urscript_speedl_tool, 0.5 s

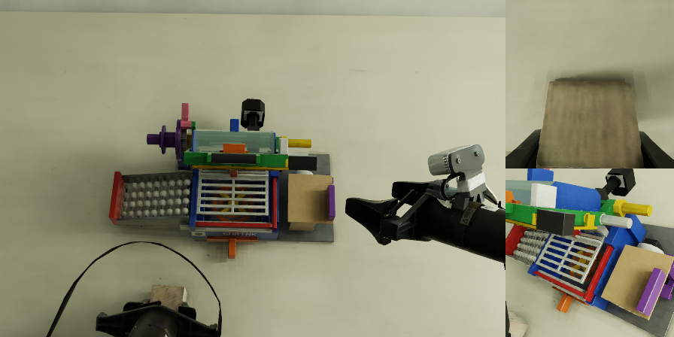R 189 627 248, -67 57 48, 75 50 43, 99. L -101 806 131, 4 87 50, -100 0 9, 49. Camera 849, 3 91 42, 100 -4 0

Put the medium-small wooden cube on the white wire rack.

speedl(in_tool([0.000, 0.000, 0.000, 0.00, 0.00, 0.00]), a=5) # right
rq_move(0) # right
speedl(in_tool([-0.037, 0.003, -0.065, 0.00, 0.00, 0.00]), a=5) # left
rq_move(236) # left
